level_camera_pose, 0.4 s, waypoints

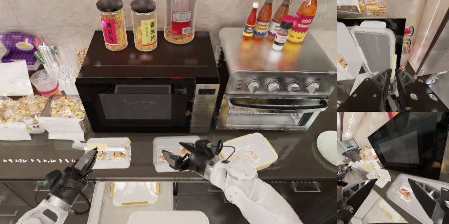R 26 694 446, -70 32 64, 72 35 60, 76. L -226 652 403, 44 -15 88, 0 -99 -17, 6. Camera 854, 1 75 66, 100 -1 0
R506674361430532564572535560076 L444663351544485588500401483006

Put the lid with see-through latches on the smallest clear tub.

R504673363430534563571535561076 L444664354541486590503401483000
